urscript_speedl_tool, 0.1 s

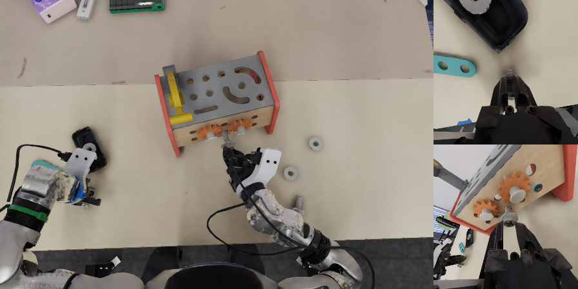R 38 748 186, -37 41 83, 78 62 4, 20. L -291 831 107, 3 100 7, 97 -1 -26, 10. Camera 847, 1 97 26, 100 -1 0

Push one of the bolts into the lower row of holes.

speedl(in_tool([0.001, 0.006, 0.006, 0.00, 0.00, 0.00]), a=5) # right
rq_move(254) # right
speedl(in_tool([-0.003, 0.000, 0.002, 0.00, 0.00, 0.00]), a=5) # left
rq_move(238) # left
